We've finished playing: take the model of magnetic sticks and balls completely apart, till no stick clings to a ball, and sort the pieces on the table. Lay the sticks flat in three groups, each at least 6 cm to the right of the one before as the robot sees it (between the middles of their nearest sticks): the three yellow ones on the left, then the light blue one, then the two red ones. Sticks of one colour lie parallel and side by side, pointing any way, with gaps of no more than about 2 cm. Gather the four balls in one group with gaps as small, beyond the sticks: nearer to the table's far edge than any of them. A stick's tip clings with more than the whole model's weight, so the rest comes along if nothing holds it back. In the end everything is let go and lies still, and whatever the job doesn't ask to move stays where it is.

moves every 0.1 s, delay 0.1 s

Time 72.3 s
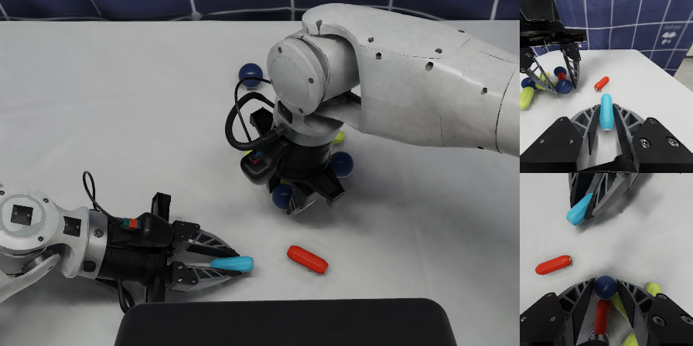C562 R506710352484598487436500577034e574618316 L491709328590544500500501400018e397636272

R500500500500500500514 L501509498499500500514
R500499500500500500511 L501504498499500500508
R500499500500500500508
L500501498
R500495500 L497496499
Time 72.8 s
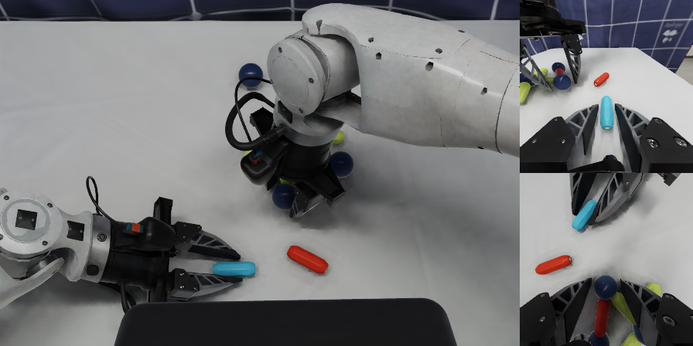C562 R506710352484598487436500577044e574618316 L491710328590544500500501400026e397637272

R500491501 L493491499
R500488502 L491488500
R500491502 L494491501
R500491501 L494491501
R500490501 L492489500
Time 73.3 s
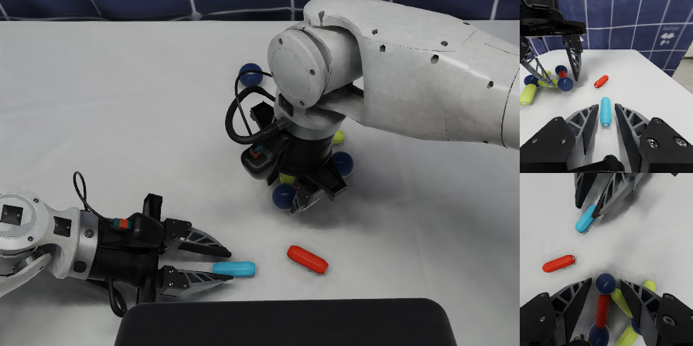C562 R506706352484598486436500577044e576616316 L488706328590544500500500400026e395634271

R500489501 L491487501
R500489501 L492487501
R500488501 L492487501
R500489502 L492488501e496496494
R500493502 L495493501e498499495
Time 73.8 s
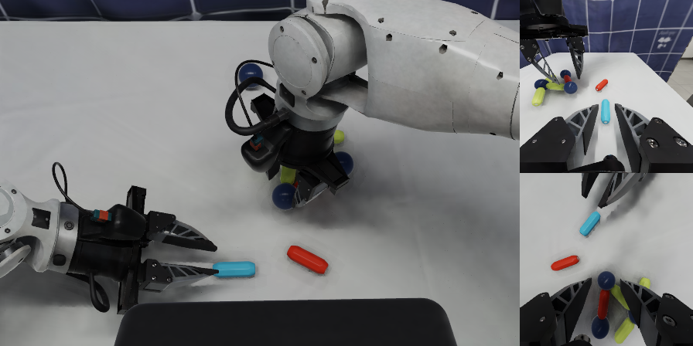C562 R507701352484598486436500577044e576614316 L484700328590544500500500400026e392631269

R499497501 L498498500
hold
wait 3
R500498503 L502499505500499500508
R501498507 L504498511500497500508
R501498510 L506497515500496500505
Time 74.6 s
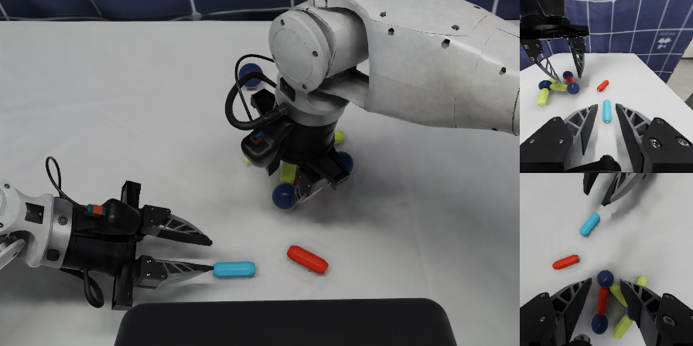C562 R507700353484598486436500577044e576613316 L484699330590544501501500400033e392631269

R501498509 L505497516500496501500
R501498509 L505496517501496501500
R501498509 L505496517501496500500
R500499506 L504497511
R500499506 L503498511500497500500
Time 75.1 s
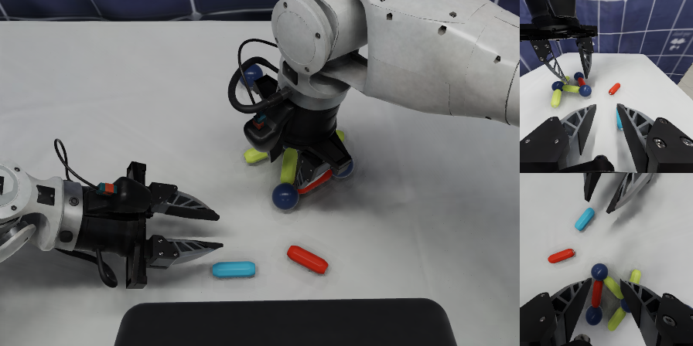C562 R507699357484598487436500577044e574613317 L486698336589545506507500400033e394632271

R501499507 L504499514500496501500
R501498508 L505498516501496501500
R501498508 L505498517501496501500
R501498508 L505498517500496500500
R501498508e495494503 L505498516500496500500
